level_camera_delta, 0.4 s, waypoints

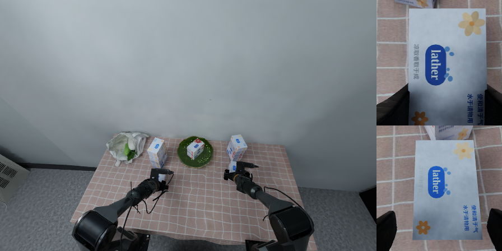R 282 893 381, 11 83 54, 98 -1 -19, 89. L -167 892 322, 4 91 41, 99 1 -13, 55. Camera 962, 0 76 65, 100 -1 0

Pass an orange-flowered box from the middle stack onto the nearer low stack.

R503510506502500501448 L492517501499501500523
